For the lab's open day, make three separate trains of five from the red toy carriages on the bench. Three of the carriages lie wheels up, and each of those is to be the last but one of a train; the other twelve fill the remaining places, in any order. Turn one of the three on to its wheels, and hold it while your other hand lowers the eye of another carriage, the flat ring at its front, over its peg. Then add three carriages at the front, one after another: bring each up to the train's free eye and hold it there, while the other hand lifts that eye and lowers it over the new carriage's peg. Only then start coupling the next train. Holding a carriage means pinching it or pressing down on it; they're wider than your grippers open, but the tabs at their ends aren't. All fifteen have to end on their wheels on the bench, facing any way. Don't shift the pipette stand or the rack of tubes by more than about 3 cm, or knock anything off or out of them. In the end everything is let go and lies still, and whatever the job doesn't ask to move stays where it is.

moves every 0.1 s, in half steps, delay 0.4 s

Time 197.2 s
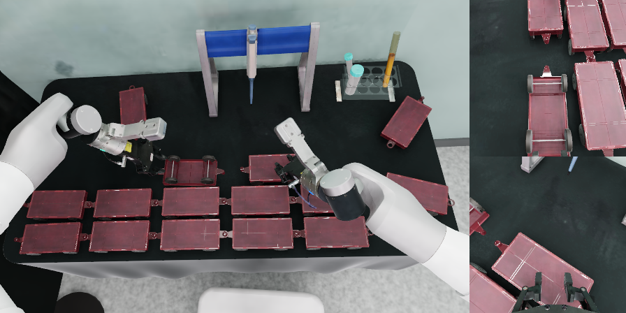C566 R520702329466574559585497552030e604649243 L437705331548588498496500400031e388615261

L488502499499500484500
L486506497499500490500e507502508
L492508501499500492500e509500509
L494508500499502492500
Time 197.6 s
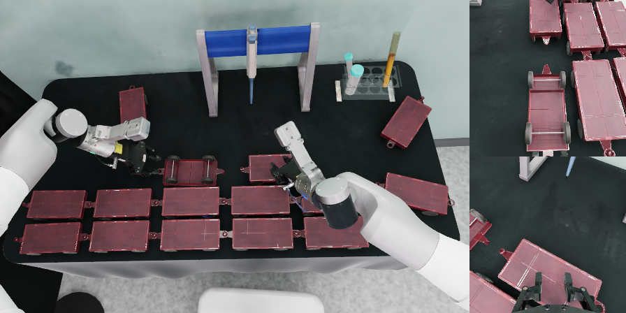C566 R518702329467571563588500547030e603651241 L434705331557582498497500400031e388617261

L490512501499500492500
L492512497499500492500
L496508498
L498504498
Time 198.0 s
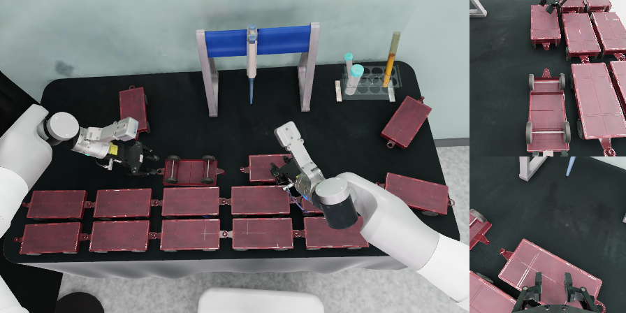C566 R518702329467571563588500547030e603651241 L432706331564577498497500400031e389618262

hold
hold
hold
L502518500
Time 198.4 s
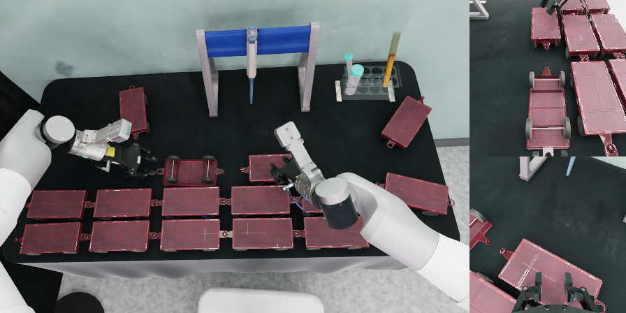C566 R517702329467571562588500547030e603651241 L431707331567574498497500400031e391621263

L504534502
L504532500
L504526500500502500500
L502522502
L502522500
L502520500
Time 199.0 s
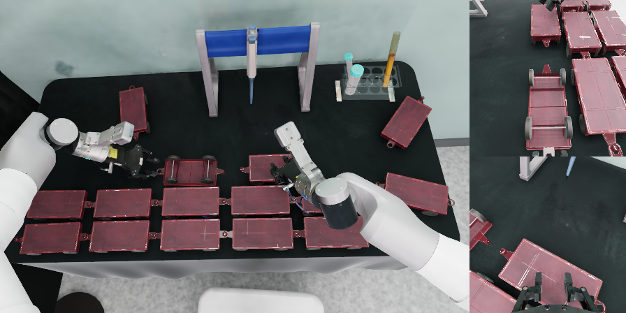C566 R517702329467571562588500547030e603651241 L432711331567574498496500400031e393623264

L502516500
L502514500
L502514500
L502516498
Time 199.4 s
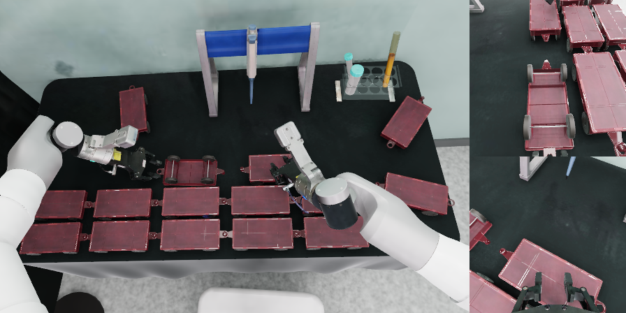C566 R517702329467571562588500547030e603651241 L432715331567574497496500400031e395626265

L502510500e511500509
L502504500e509496509
hold
hold
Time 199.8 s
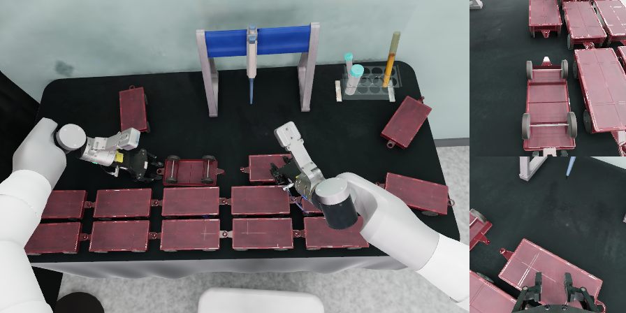C566 R517702329467571562588500547030e603651241 L432718331567574497496500400031e397628266

hold
hold
L500500500500500500469
L500500500500500500469
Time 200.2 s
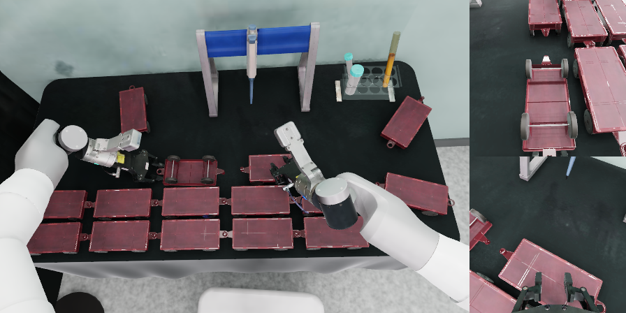C566 R517702329467571562588500547030e603651241 L433719331567574497496500400031e398628267

L500500500500500500481
L498500500500500500483
L498500500500500500483
L500500500500500500483
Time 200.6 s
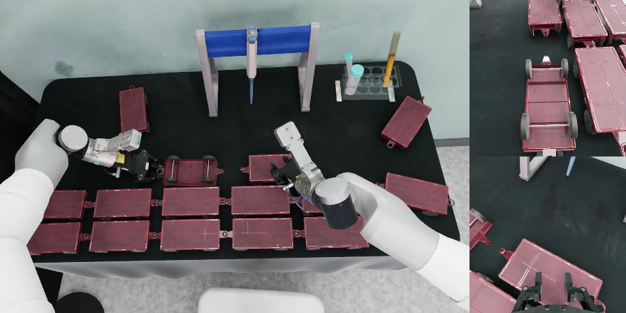C566 R517702329467571562588500547030e603651241 L433719331567574497496500400019e398627267

L502482504500504506490
L505462508501506512490
L505450516502510520490
L508448519504514526490
L514444523506518528490
L514442525506520530490
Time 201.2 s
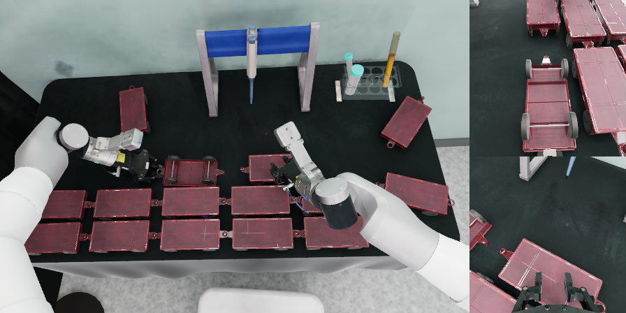C566 R517702329467571562588500547030e603651241 L433718331565576496494500400018e397625267

L514442525507520532490
L518442527509520531490
L516444525510520531490e530436520
L516446525510520531490e534436519
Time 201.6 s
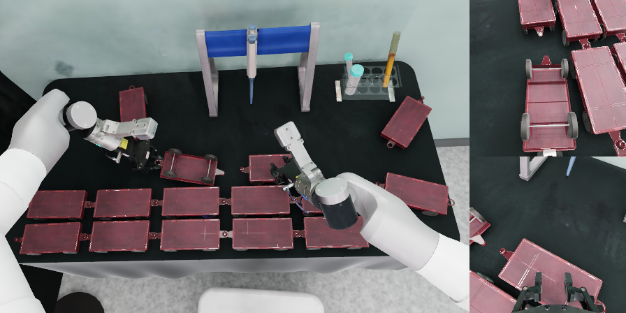C566 R517702329467571562588500547030e603651241 L434708334548587492484500401018e397614269

L512448525513520533490
L514450525513520533490
L516452525514520531490
L516454525514518529490
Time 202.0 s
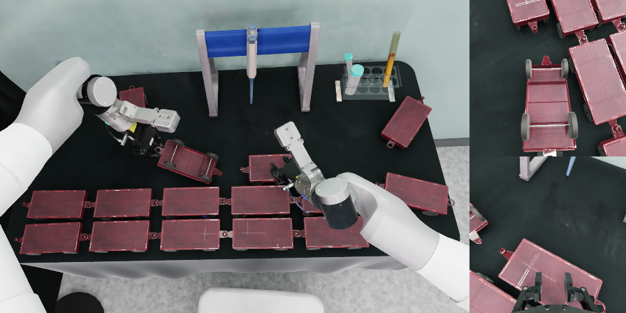C566 R517702329467571562588500547030e603651241 L436698339526596492471500404018e401603273

L516458523514518529490
L514460523516520531490
L514464523518520529490
L516466525518518529490
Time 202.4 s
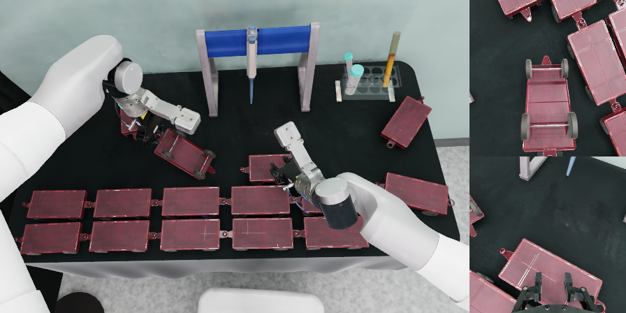C566 R517702329467571562588500547030e603651241 L438688344503600499458500409018e408594276

L514470523518518529490
L516472523520520526490
L514474523520520526490
L516476523522520526490e522492504
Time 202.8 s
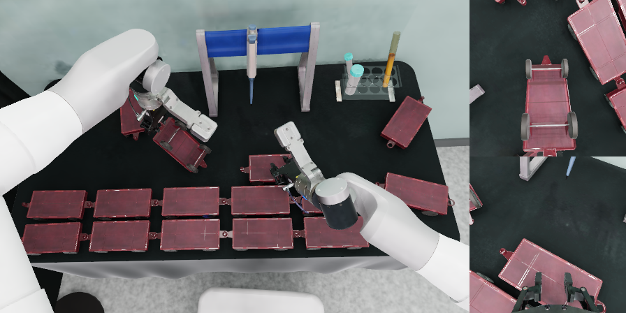C566 R517702329467571562588500547030e603651241 L440681349483598512446501416018e414587277

L516482523522520526490e518498505
L518488521522518522490
L518492521522518522490
L516494521524518524490
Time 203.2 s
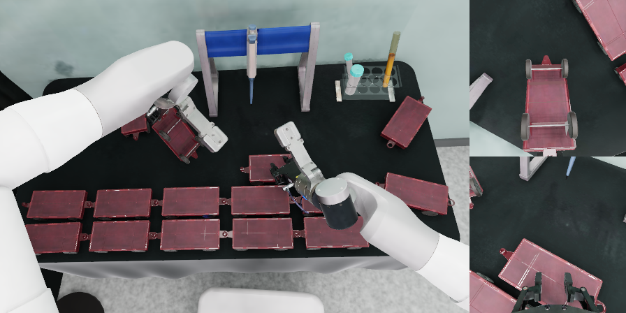C566 R517702329467571562588500547030e603651241 L443675354467590529435501424018e421582278

L516496523526520524490e517512509
L516500521526520522490e511520509
L515508517524518518490
L516508519526518518490
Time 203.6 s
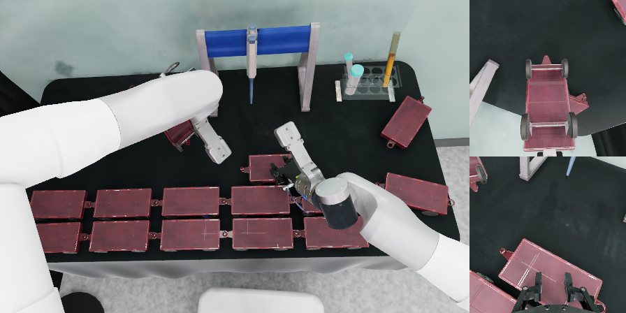C566 R517702329467571562588500547030e603651241 L446673359457577548426501433018e425582279

L517512515527518518490
L521520510526518518490e517542515
L528528480511512509490e503538510
L532538447496504498490
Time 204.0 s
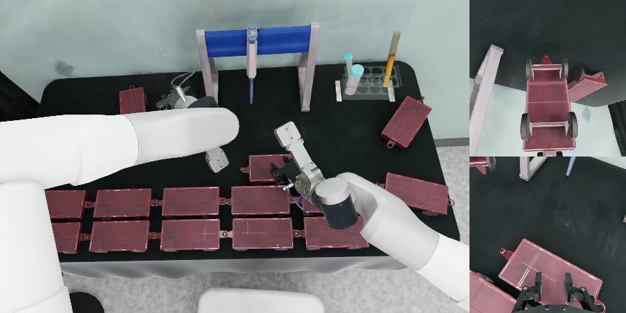C566 R517702329467571562588500547030e603651241 L448672364455558567417501444018e429585281

L525520462496502496490
L523518466487502493490
L526524454479502490490
L528530448475502486490
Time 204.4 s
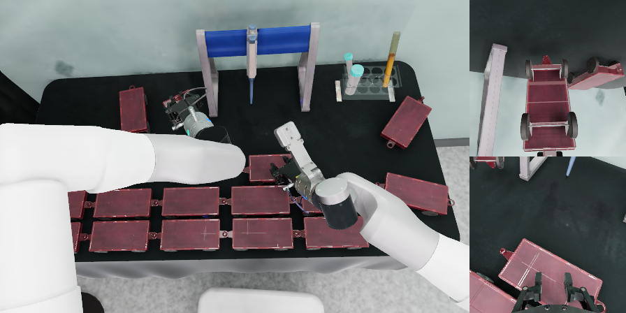C566 R517702329467571562588500547030e603651241 L453676363457545578412500452018e432590283

L526532450475500486490
L524534452475500486490
L524536454475500488490
L523538456475500488490
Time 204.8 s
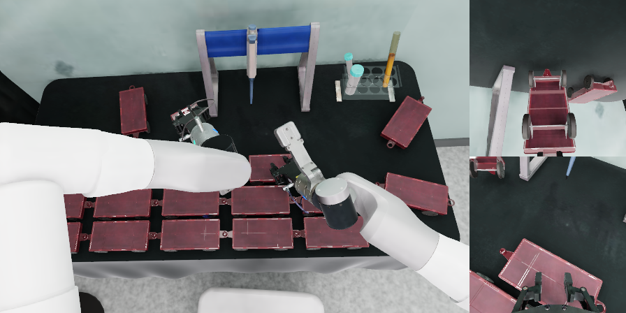C566 R517702329467571562588500547030e603651241 L458679355461555574412500453018e431589283

L521538458477500486490
L519538460477500486490
L519540462475500486490
L517538467475500486490
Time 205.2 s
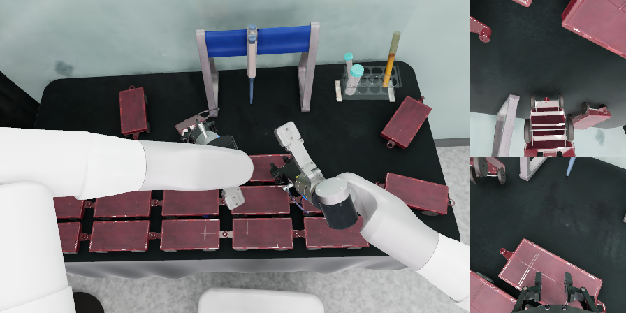C566 R517702329467571562588500547030e603651241 L463686346466570563412500453018e427590282

L514534469477498488490
L512536471477498488490
L512538473475500488490
L508538479475500486490e494512500
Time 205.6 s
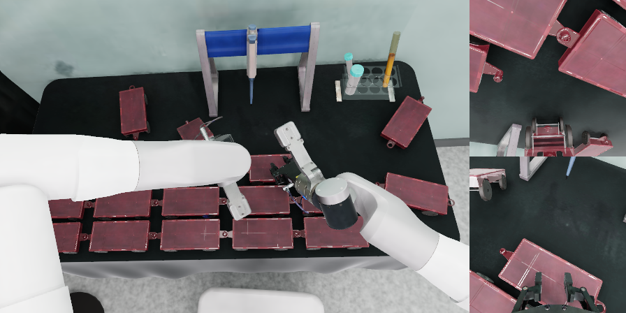C566 R517702329467571562588500547030e603651241 L467693338474583550412500453018e423594282

L509536481477498486490e496512500
L503536488481498489490
L503536490483498491490
L501532490485498493490
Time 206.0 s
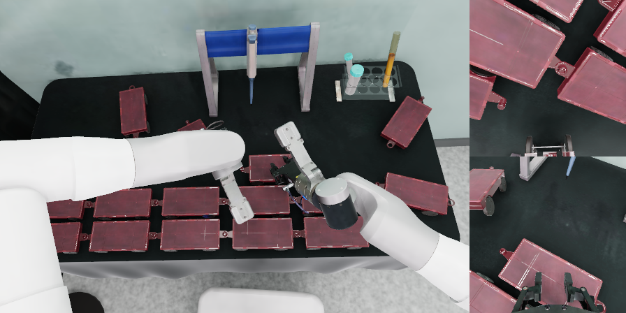C566 R517702329467571562588500547030e603651241 L470700332482592535411500454018e421597282

L500518494490498497490
L498516496494500498490
L500516498
L502520496496500498490
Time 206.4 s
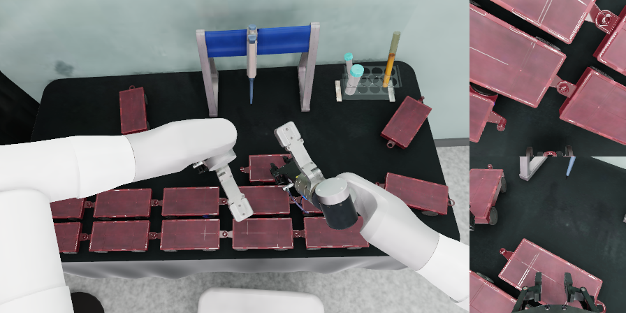C566 R517702329467571562588500547030e603651241 L472707329489597522412501453018e420600282

L502520496
L500518496496500498490
L502518494
L502512496
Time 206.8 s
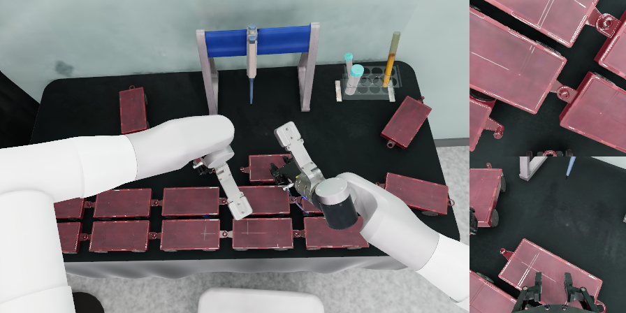C566 R517702329467571562588500547030e603651241 L472710329491598518412500453018e420603283

L500506498
L500504498
L500504496
L500504496
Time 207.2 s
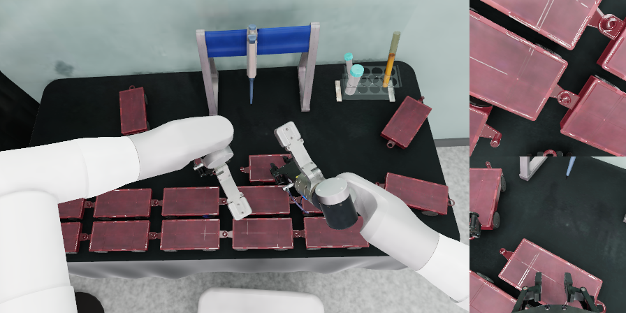C566 R517702329467571562588500547030e603651241 L472713329492598516412500453018e421604283

L500504496
L500504496
L500504498
L500504498
L500504496
L500504496
L502504496
L502504496498500498514
L500504496498500498514
L500502498500500500512
L498498504
L500474498500498500500
L502452494
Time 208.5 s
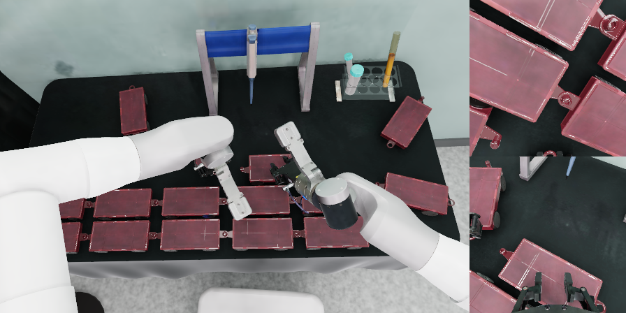C566 R517702329467571562588500547030e603651241 L472714328492598516412500453023e421605283

L494454502500484496500
L485470509498472496500
L473486514496466496500
L471494518496462494500
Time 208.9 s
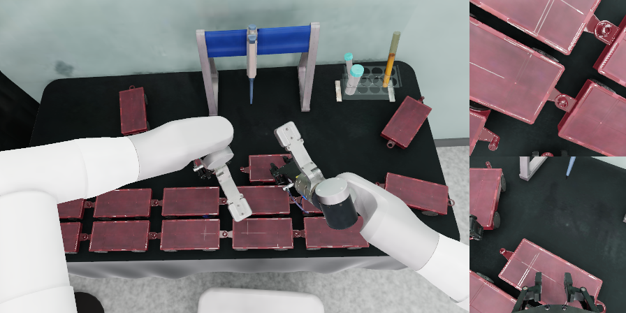C566 R517702329467571562588500547030e603651241 L472711327491599515412499453031e420604283

L467500517496460494500
L469500516496462494500e492500497
L469500516496462494500e494498496
L466498521498462496500
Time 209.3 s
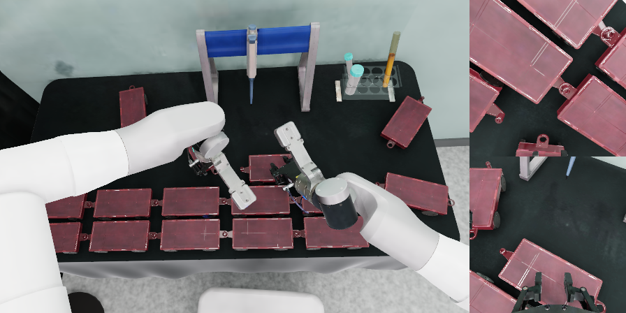C566 R517702329467571562588500547030e603651241 L469706328492599511423500437031e418602282

L465498519498462494500
L467500517498460494500
L467500519498460494500
L469500516497462492500
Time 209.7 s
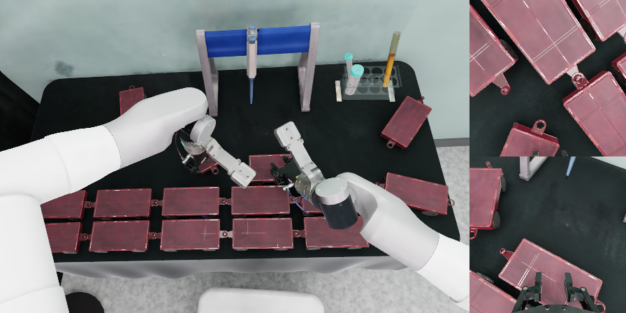C566 R517702329467571562588500547030e603651241 L463706331494600505443500418031e415603281

R480502500 L469500516497462492500
R458506499 L467500517498460494500
R436510499 L471500516500462494500
R428510500 L471500516502466494500
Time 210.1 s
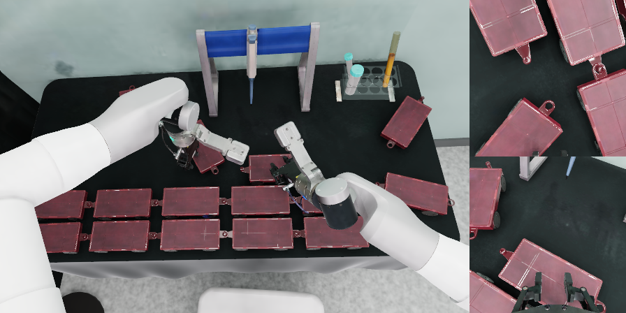C566 R517702329467571562588500547030e602652241 L457706334497600502467500405031e412605280

R444506500 L479500510500476494500
R452506500 L477500512500474494500e490498495
R452506504 L473500514502466494500e487502493
R440506501 L463498519502462496500
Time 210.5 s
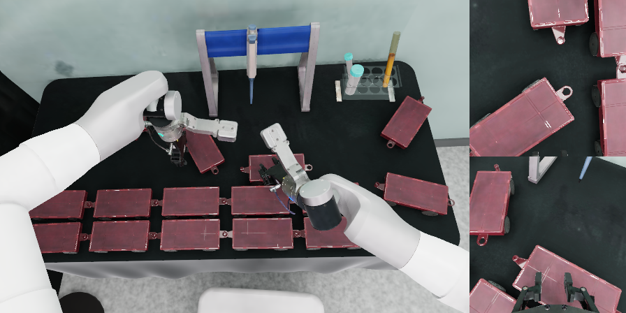C566 R508703329467571563589500546030e597655244 L451706337501600500493500400031e409607278

R442506501 L467498517502462494500
R454504500 L467500517501462492500
R466502501 L467500515501460492500
R472500504 L467500517504460494500
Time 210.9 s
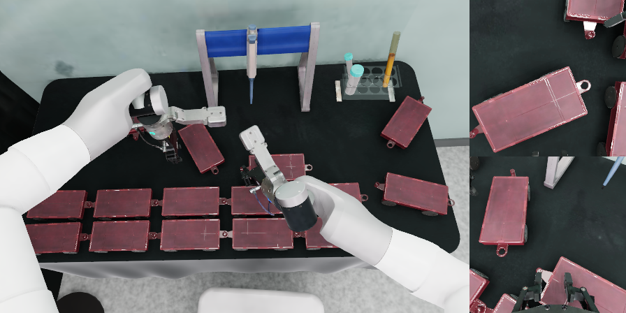C566 R498705329467571562589501546030e588659248 L447706339506600501515500401031e406608276

R472500502 L469500516504462494500
R472500502 L469500514504462494500
R472502502 L467500515504462494500
R472502502 L467500513504462494500
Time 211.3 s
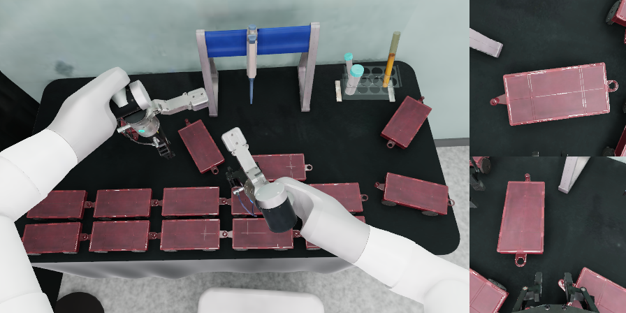C566 R489705329467571562588501547030e580661250 L441706343510599505541500409031e402610274

R474500502 L467500515504462494500
R480502502 L469502514504462494500
R484504503 L469502514506462496500
R486506503 L467502513506462496500
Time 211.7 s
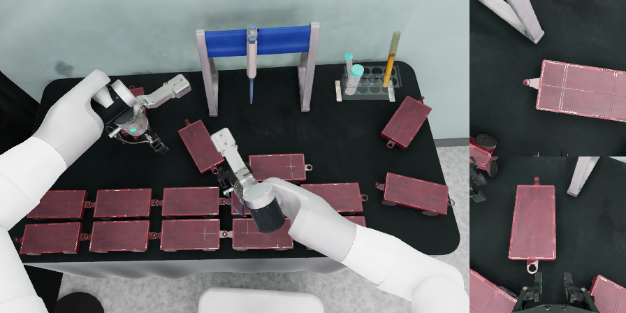C566 R483706329467571562588501547030e575662252 L435706346512599511564500423031e398614271

R486504503 L471500510506462494500
R486504503502498500500 L471500510506462496500
R486504503 L471502510504462496500e491510489
R486504501e486506497 L473502512506462496500e491504491
